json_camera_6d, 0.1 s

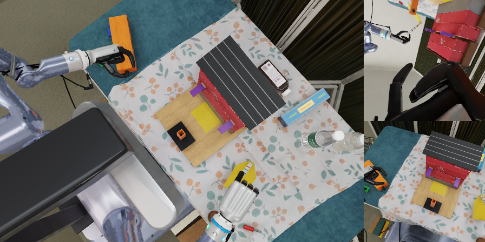R 187 185 879, 7 -50 86, 33 -80 -50, 14, tips -36 77 127, -36 114 133, -33 84 80, -50 84 71, -68 90 65. L -180 -169 915, 86 51 -5, 49 -78 38, 42, tips 47 60 130, 50 122 137, 39 83 80, 54 85 69, 70 91 59. Camera 1108, 0 -16 -99
{"right": {"position": [0.187, 0.185, 0.879], "rotation": [-0.941, -0.319, -0.111, 0.331, -0.802, -0.497], "gripper": 0.014, "thumb": [-0.036, 0.077, 0.127], "index": [-0.036, 0.114, 0.133], "middle": [-0.033, 0.084, 0.080], "ring": [-0.050, 0.084, 0.071], "little": [-0.068, 0.090, 0.065]}, "left": {"position": [-0.180, -0.169, 0.915], "rotation": [-0.160, 0.351, 0.923, 0.490, -0.783, 0.383], "gripper": 0.042, "thumb": [0.047, 0.060, 0.130], "index": [0.050, 0.122, 0.137], "middle": [0.039, 0.083, 0.080], "ring": [0.054, 0.085, 0.069], "little": [0.070, 0.091, 0.059]}}

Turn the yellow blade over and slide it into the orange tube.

{"right": {"position": [0.163, 0.177, 0.867], "rotation": [-0.980, -0.198, -0.022, 0.176, -0.810, -0.559], "gripper": 0.000, "thumb": [-0.036, 0.077, 0.127], "index": [-0.036, 0.114, 0.133], "middle": [-0.033, 0.084, 0.080], "ring": [-0.050, 0.084, 0.071], "little": [-0.068, 0.090, 0.065]}, "left": {"position": [-0.163, -0.147, 0.909], "rotation": [-0.139, 0.478, 0.867, 0.514, -0.714, 0.476], "gripper": 0.040, "thumb": [0.047, 0.060, 0.130], "index": [0.050, 0.122, 0.137], "middle": [0.039, 0.083, 0.080], "ring": [0.054, 0.085, 0.069], "little": [0.070, 0.091, 0.059]}}
